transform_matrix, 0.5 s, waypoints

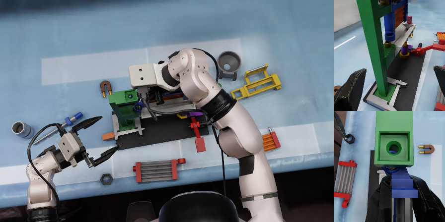R 343 68 218, -5 61 -79, 100 9 0, 19. L 271 171 152, 46 -86 -22, -88 -47 1, 82. Camera 86 37 952, 28 -3 -96, -10 -100 0
right matrix: -0.072 0.996 -0.052 0.343 0.785 0.089 0.613 0.068 0.615 0.003 -0.789 0.218; gripper: 0.019
left matrix: 0.114 -0.882 0.457 0.271 -0.193 -0.471 -0.861 0.171 0.975 0.010 -0.223 0.152; gripper: 0.082

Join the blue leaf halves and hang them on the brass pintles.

right matrix: -0.064 0.997 -0.047 0.343 0.786 0.080 0.613 0.077 0.615 0.002 -0.789 0.218; gripper: 0.000
left matrix: 0.113 -0.882 0.458 0.271 -0.193 -0.471 -0.861 0.171 0.975 0.009 -0.223 0.152; gripper: 0.083
